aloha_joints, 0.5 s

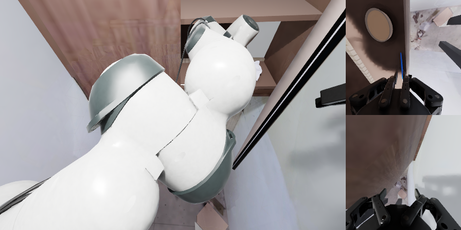R joints -5 -70 -16 -161 -10 119 -13, 311 -355 1769, 47 0 -88, 1 -100 1, 89. L joints -66 56 48 -76 -11 118 59, 671 -68 1516, 24 41 -88, -97 2 -26, 21. Camera 61 -20 2045, 60 7 -80, 7 -100 -4
[-1.154, 0.978, 0.841, -1.321, -0.189, 2.063, 1.029, 0.23, -0.089, -1.220, -0.281, -2.813, -0.170, 2.079, -0.220, 0.99]

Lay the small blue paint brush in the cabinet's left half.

[-1.149, 0.991, 0.832, -1.321, -0.196, 2.077, 1.028, 0.23, -0.089, -1.220, -0.281, -2.813, -0.170, 2.079, -0.220, 1.00]
